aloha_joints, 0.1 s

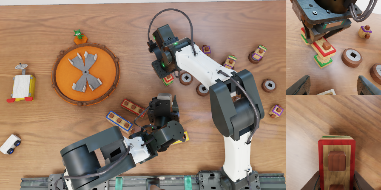R joints 27 124 90 -42 -1 -4, 413 -48 45, 21 12 -97, 50 -86 0, 31. L joints -67 109 35 48 -47 -36, 281 -54 90, 92 -24 -30, -17 -96 24, 50. Camera 23 33 887, 32 0 -95, -1 -100 0
[-1.169, 1.906, 0.604, 0.830, -0.823, -0.627, 0.55, 0.467, 2.163, 1.568, -0.739, -0.021, -0.078, 0.34]

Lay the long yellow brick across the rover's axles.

[-1.169, 1.906, 0.604, 0.830, -0.823, -0.627, 0.55, 0.464, 2.167, 1.564, -0.735, -0.027, -0.081, 0.00]
